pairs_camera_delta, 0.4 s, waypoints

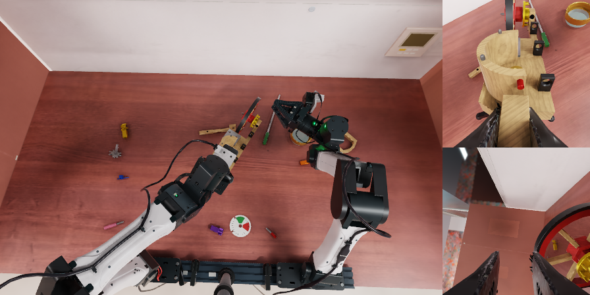R 173 -131 826, -83 -55 13, -2 27 96, 29. L -2 45 775, 31 -37 88, 84 54 -7, 20. Camera 934, -1 -38 -93

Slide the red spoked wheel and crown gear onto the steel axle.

R: position x=-2 y=+6 z=+10 rotation rx=-2.5 ry=-0.9 rz=-0.7 grip=+1 | L: position x=-41 y=+9 z=-31 rotation rx=+4.5 ry=-15.1 rz=-9.6 grip=-20
